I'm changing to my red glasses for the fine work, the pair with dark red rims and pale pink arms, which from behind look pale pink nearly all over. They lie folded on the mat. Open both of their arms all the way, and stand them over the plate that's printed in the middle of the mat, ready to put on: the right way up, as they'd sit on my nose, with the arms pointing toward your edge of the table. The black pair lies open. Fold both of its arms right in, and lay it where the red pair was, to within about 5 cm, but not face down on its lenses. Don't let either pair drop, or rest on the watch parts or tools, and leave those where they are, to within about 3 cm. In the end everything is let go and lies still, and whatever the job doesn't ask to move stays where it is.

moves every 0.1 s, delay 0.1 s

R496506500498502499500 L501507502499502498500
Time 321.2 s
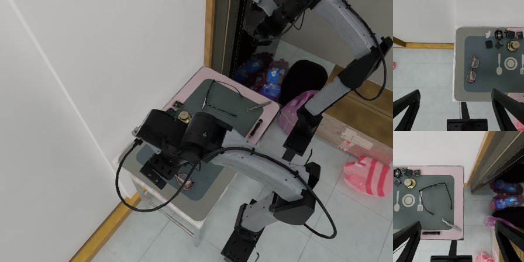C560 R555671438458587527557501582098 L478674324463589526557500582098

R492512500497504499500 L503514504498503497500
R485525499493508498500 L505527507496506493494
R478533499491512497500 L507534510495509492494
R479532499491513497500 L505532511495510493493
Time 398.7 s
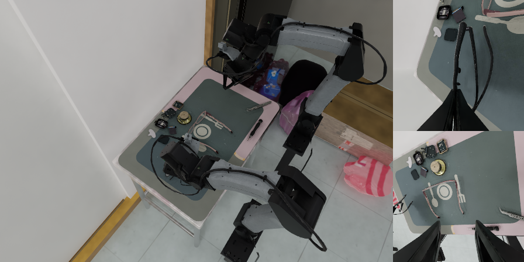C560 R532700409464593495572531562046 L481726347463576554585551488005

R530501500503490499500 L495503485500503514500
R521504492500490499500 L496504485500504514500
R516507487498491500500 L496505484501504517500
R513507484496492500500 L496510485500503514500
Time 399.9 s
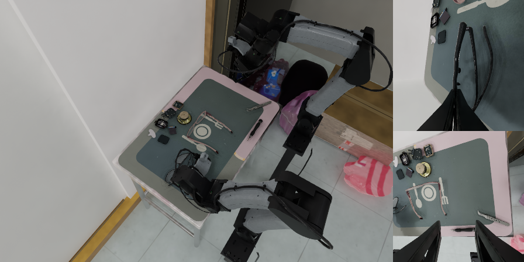C560 R540700416465594502569524569046 L484735344456561566566572477005

R505501483495495501500 L489507489499492501500
R502501487496496501500 L489505490499492501500
R500501490497497500500 L490505489498492500500
R500502492497498500500 L491504489498492500500
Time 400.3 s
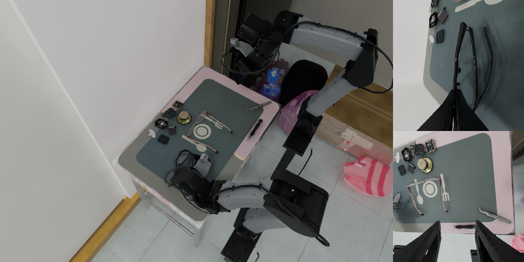C560 R542700414464593500567526569046 L484736344456561566565572477005

R500501492497498500500 L491504489498492500500
R500502492497498500500 L491504489498492500500
R500501493498498500500 L491504489498492500500
R501502493 L491504489498492500500
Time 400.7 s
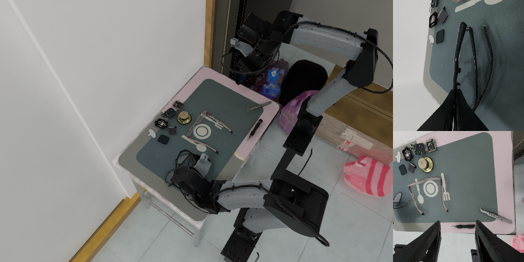C560 R542700414464593499567526569046 L484736344456561566565572477005

R500501493 L491504489498492500500
R500501493 L493504491498493499500
R500501493 L496504494499495499500
R500501493 L497503495499496499500
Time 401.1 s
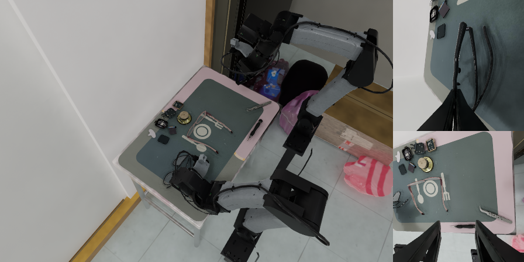C560 R542700414464593499567526569046 L482736342453561564565573478005

R500501493 L497503495500496498500
R500501493 L498503495500496498500
R500501493 L498503496500496498500
R500501493 L499503496500497498500
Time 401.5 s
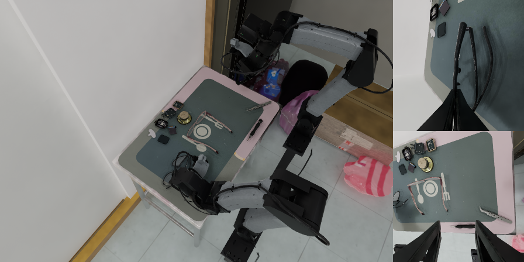C560 R542700413464593499567526570046 L482736342452561563565573478005

R500501495 L499503496500497498500
R500500496 L499503496499497498500
R500500498 L499503497499497498500
L499503497500497498500
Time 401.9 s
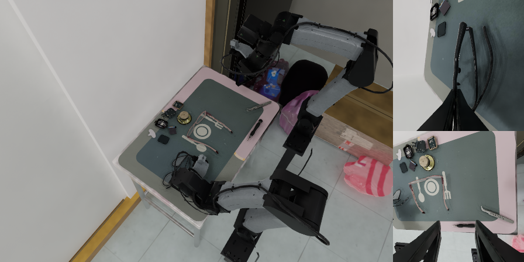C560 R542700413464593498566527570046 L482736342452561563565573479005

L499503497500497498500
L499503497500497498500
L499503497500497498500
L499503497500497498500
L499503497
L499503497
L500503497
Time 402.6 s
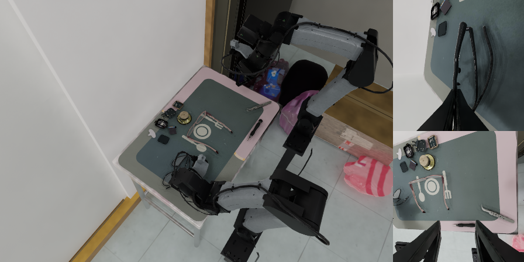C560 R542700412464593497566527570046 L482736342452561563566573480005

L500503498
L501503498
L501503498
L501504498
L501506498
L501507498
L502508498
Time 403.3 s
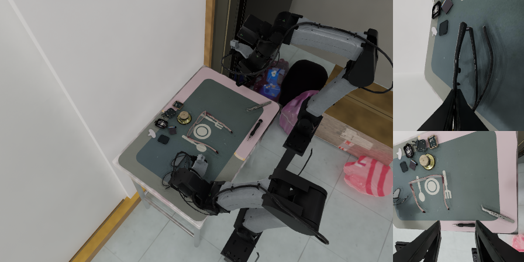C560 R542700412464593497566527570046 L481736342451560563565573481005

L503508498
L504507498
L504507498498500498514
L504507498498500498505
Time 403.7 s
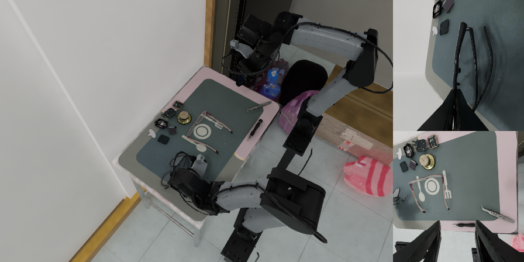C560 R542700412464593497566527570046 L481737342451560563565573481007

L503504499
L500496502
L500497502
L500497502
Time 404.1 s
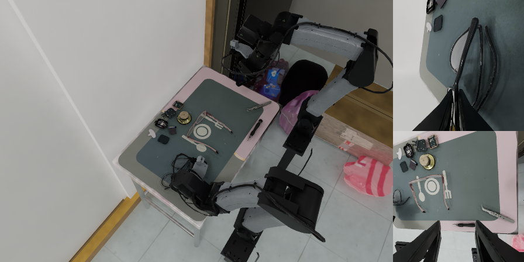C560 R542700412464593497566527570046 L482739341451562561568571481010

L500497502
L500497502500502502505
L500497502500502501505
L500497502
L500496502
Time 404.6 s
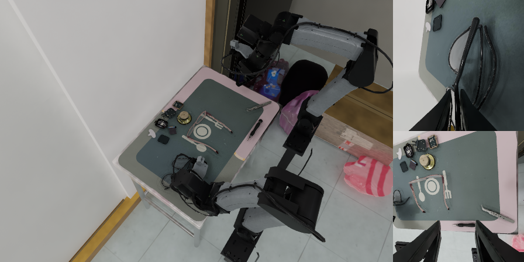C560 R542700412464593497566527570046 L482739341452563561568571481013

L499495502
L499495502
L500494501
L501492501500502502500
L503489499500502502500
L504486497501502503500
L504481495501502504500
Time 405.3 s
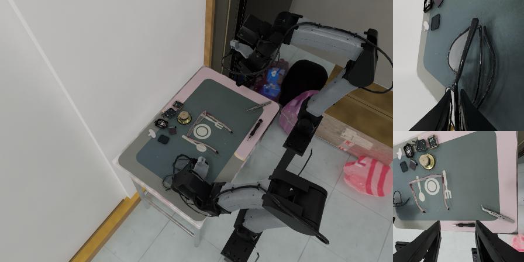C560 R542700412464593497566527570046 L483739339453565560570569481014

L504476496502503505500
L503467497503502504508
L500458499504501503508
L492443501506498503519
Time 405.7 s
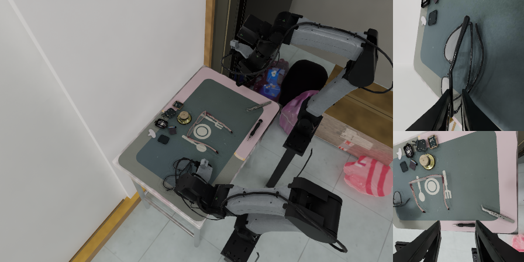C560 R542700412464593497566527570046 L487737334454568557574565482019

L485431503508494504516
L484433500509490501515
L484439495509487498508
L483445490509484496509
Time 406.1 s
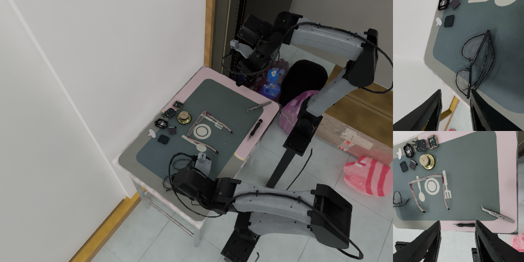C560 R542700412464593497566527570046 L486723332453569555579561490042

L483447488509482495506
L483449488509482495508
L483450487509481494506
L484455487508483495508
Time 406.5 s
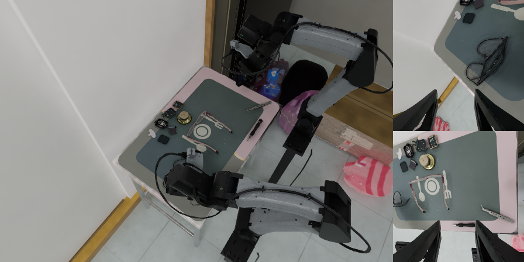C560 R542700412464593497566527570046 L483711327451572549585551511053

L485459488507484495505
L489469493506489499500
L491477497505493502500
L494483500503497503500
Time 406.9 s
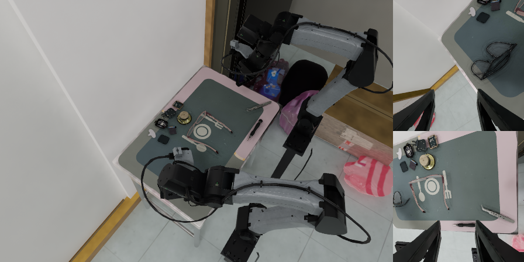C560 R542700412464593497566527570046 L479705323451575544587541527058

L495483501502499504500
L495482502501500505500
L495482502501501505500
L495481503501501505500
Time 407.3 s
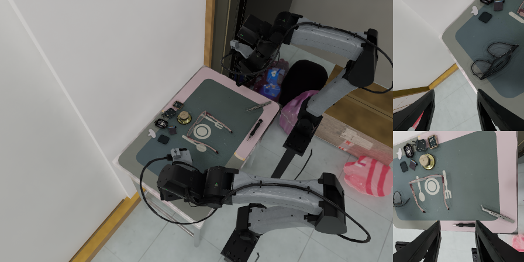C560 R542700412464593497566527570046 L479706322451576543587539531058

L496481503501502506500
L495481503502502506500
L496481503501502506500
L496481504501502506500
L496481504502502506500
L496481504502502506500
L496481504501502506500
L496481504501503506500
L496481504501503506500
L496481504501503506500
L496481504502503506500
L496481504502503506500
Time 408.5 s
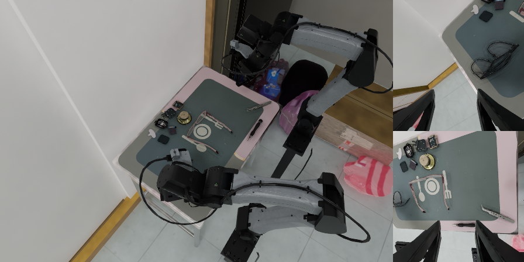C560 R542700412464593497566527570046 L479705322451576542587539531058

L497484504501502505500
L498486504501503505500
L498486504501503505500
L498486504501503505500
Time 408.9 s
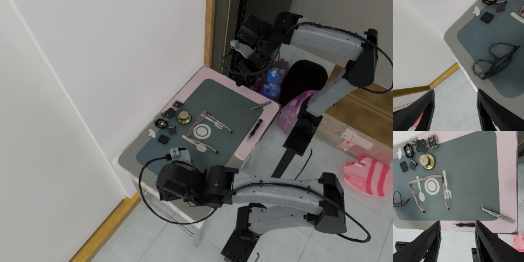C560 R542700412464593497566527570046 L478704322450575542586540532058

L498486504501503505500
L498486504501503505500
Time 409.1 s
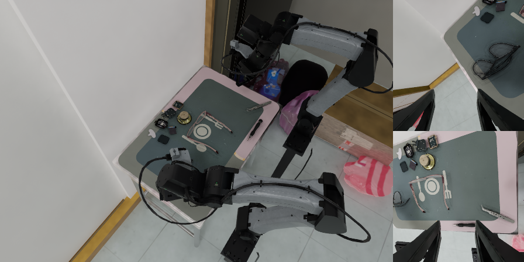C560 R542700412464593497566527570046 L478704322450575542586540532058

done
